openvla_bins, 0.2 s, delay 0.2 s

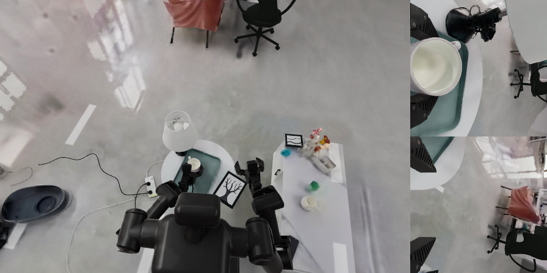R 240 134 1331, -8 -48 88, 98 -18 -1, 104. L -70 184 1479, 16 -39 91, 98 20 -9, 81. Camera 1442, 1 -50 -86

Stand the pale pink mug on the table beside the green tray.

130 143 131 138 134 101 217 108 124 127 128 128 128 146
